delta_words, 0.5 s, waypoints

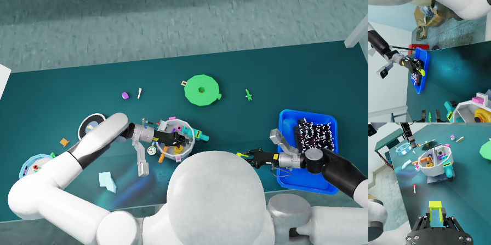R 234 1104 273, -89 42 18, 35 37 86, 24. L -14 1035 315, 88 47 -7, -47 88 -11, 21. Camera 1260, -1 93 36, 100 1 0

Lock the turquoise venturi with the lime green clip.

R left 143 up 26 away 28 tipaway 16 ccw 8 tipleft 27 close 24 L right 0 tipaway 0 close 1
